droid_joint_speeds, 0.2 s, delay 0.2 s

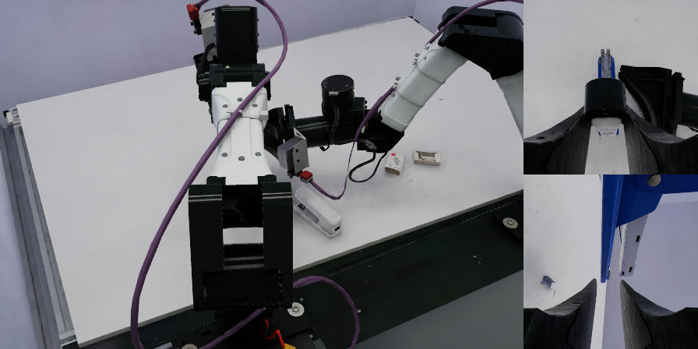R joints 51 123 59 57 -17 -82, 343 146 106, 37 92 -13, 20 6 98, 25. L joints -22 54 51 -27 -8 -14, 288 204 234, 85 -20 -49, -15 -98 14, 30. Camera -425 479 755, 67 -31 -67, -42 -91 0

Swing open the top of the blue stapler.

[-0.14, -0.45, -0.47, 0.00, 0.17, 0.46, 0.72, 1.06, -0.19, -0.55, 0.46, 0.75, 0.48, 1.00]
